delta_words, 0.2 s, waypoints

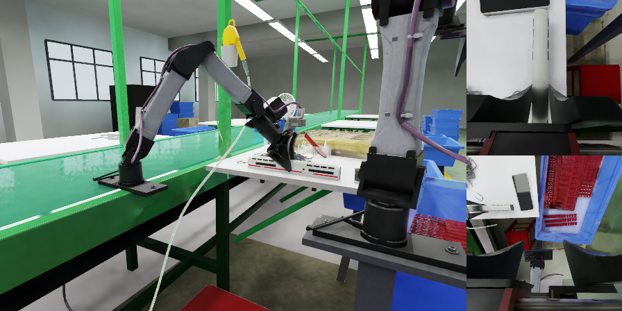R 434 -72 610, 25 89 38, 85 -1 -53, 87. L 190 201 842, 67 62 -41, -53 0 -85, 33. Camera 226, 0 19 98, 100 0 0

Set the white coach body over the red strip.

R right 0 L right 0 tipaway 0 close 33
